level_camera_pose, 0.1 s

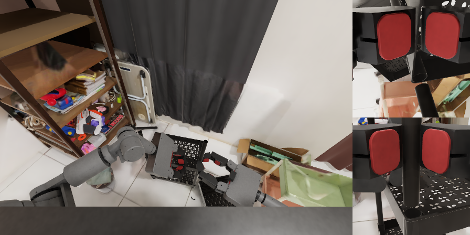R 113 723 372, -83 -1 56, 56 1 83, 3. L 39 818 376, 48 87 14, 20 -26 94, 2. Base. Camera 1126, 0 73 68, 100 0 0
R528681343417499556556501583003 L510705344548587514520474594002 B500500500

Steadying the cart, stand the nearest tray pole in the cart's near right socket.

R528681343417499556556501583000 L510704344548587514520474594000
